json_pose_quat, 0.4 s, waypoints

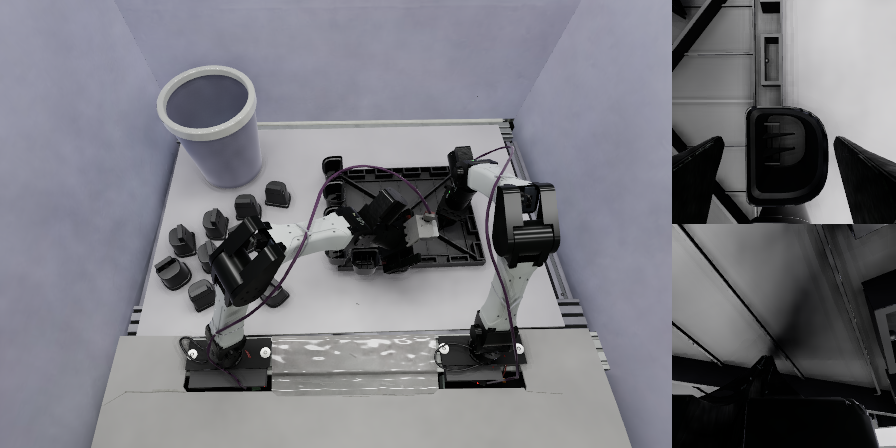R 353 -268 20, 11 2 -99, -47 -88 -7, 0. L 228 -132 100, 2 -74 -68, -100 -2 -1, 85. Camera -169 45 960, 49 0 -87, -2 -100 -1
{"right": {"position": [0.353, -0.268, 0.020], "rotation": [0.022, -0.968, 0.243, -0.052], "gripper": 0.000}, "left": {"position": [0.228, -0.132, 0.100], "rotation": [0.280, 0.653, -0.641, 0.289], "gripper": 0.085}}

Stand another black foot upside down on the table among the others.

{"right": {"position": [0.345, -0.274, -0.005], "rotation": [0.004, -0.969, 0.243, -0.030]}, "left": {"position": [0.223, -0.130, 0.074], "rotation": [0.274, 0.659, -0.642, 0.281], "gripper": 0.086}}
